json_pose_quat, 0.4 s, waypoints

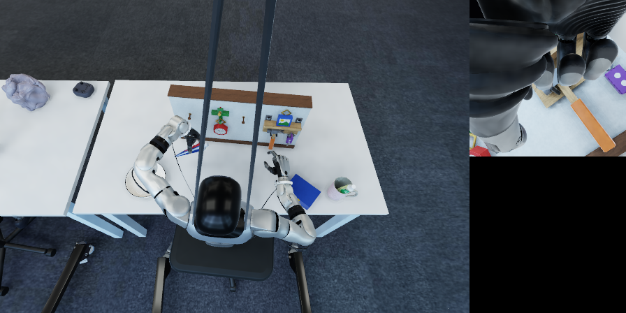R 317 -161 136, 44 87 -21, 76 -23 61, 34, tips -39 71 131, -38 118 130, -32 75 77, -47 78 73, -57 81 60. L 301 155 181, -64 -8 -76, 72 -40 -57, 35, tips 12 74 133, 10 122 131, 14 81 76, 29 84 75, 42 84 66. Camera -196 -47 1057, 48 3 -88, 9 -100 2
{"right": {"position": [0.317, -0.161, 0.136], "rotation": [0.133, -0.491, -0.605, -0.613], "gripper": 0.034, "thumb": [-0.039, 0.071, 0.131], "index": [-0.038, 0.118, 0.130], "middle": [-0.032, 0.075, 0.077], "ring": [-0.047, 0.078, 0.073], "little": [-0.057, 0.081, 0.060]}, "left": {"position": [0.301, 0.155, 0.181], "rotation": [0.158, -0.778, -0.526, 0.307], "gripper": 0.035, "thumb": [0.012, 0.074, 0.133], "index": [0.010, 0.122, 0.131], "middle": [0.014, 0.081, 0.076], "ring": [0.029, 0.084, 0.075], "little": [0.042, 0.084, 0.066]}}

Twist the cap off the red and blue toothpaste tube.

{"right": {"position": [0.297, -0.130, 0.153], "rotation": [-0.037, -0.453, -0.722, -0.522], "gripper": 0.038, "index": [-0.038, 0.117, 0.130]}, "left": {"position": [0.286, 0.070, 0.169], "rotation": [0.178, -0.634, -0.588, 0.470], "gripper": 0.000, "thumb": [0.012, 0.073, 0.133]}}
